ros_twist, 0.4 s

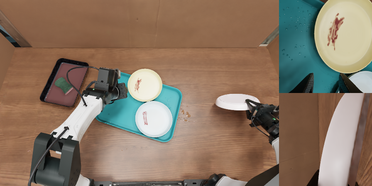R 331 -430 171, 86 21 -46, -46 -3 -89, 14. L 417 105 119, 45 -38 -81, -2 -91 42, 28. Camera 77 46 859, 40 -2 -91, -2 -100 1

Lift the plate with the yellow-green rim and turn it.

right_twist: {linear: {x: -0.013, y: -0.066, z: -0.032}, angular: {x: -0.04, y: -0.23, z: 0.01}}
right_gripper: {position: 0.000}
left_twist: {linear: {x: 0.038, y: 0.028, z: -0.026}, angular: {x: -0.04, y: 0.32, z: -0.01}}
left_gripper: {position: 0.028}
